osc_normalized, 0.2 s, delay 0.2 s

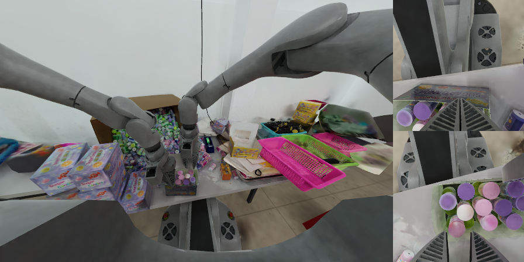R 176 51 145, 3 1 -100, 8 100 1, 31. L 91 135 114, 6 -17 -98, -1 99 -17, 0. Base. Camera -241 24 603, 86 -1 -50, -1 -100 0

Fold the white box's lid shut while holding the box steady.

[-0.002, -0.001, -0.033, 0.000, 0.000, 0.000, 0.46, 0.000, 0.000, 0.000, 0.000, 0.000, 0.000, 1.00, 0.000, 0.000, 0.000]
